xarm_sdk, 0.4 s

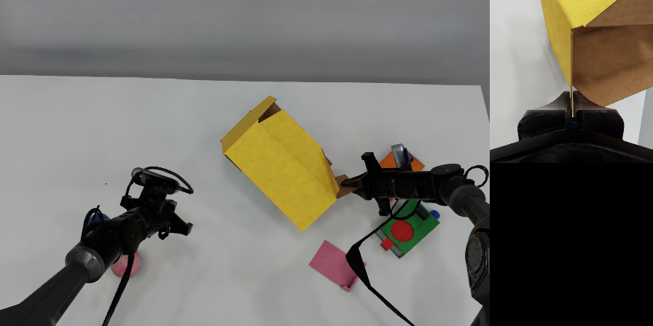R 418 -191 112, 25 68 -69, 69 37 62, 3. L 337 191 173, 52 -24 -82, 40 92 -1, 0. Camera 37 43 1065, 41 0 -91, 2 -100 1
right.set_servo_cartesian([417.9, -191.0, 111.7, 138.1, -22.1, 137.1])
right.set_gripper_position(22)
left.set_servo_cartesian([337.1, 191.1, 173.3, -179.1, 34.8, 156.9])
left.set_gripper_position(0)

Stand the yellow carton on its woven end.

right.set_servo_cartesian([451.4, -192.9, 143.0, 130.7, -3.7, 150.3])
right.set_gripper_position(0)
left.set_servo_cartesian([337.2, 191.3, 173.3, -179.1, 34.8, 156.9])
